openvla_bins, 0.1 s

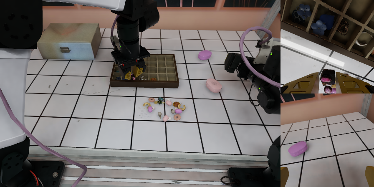R 360 -110 611, 14 -54 83, 98 19 -4, 93. L -27 -62 601, 3 67 74, 91 -33 26, 15. Camera 468, -1 -69 -72

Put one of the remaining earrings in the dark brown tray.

128 128 128 128 128 128 255 124 122 134 127 132 133 36
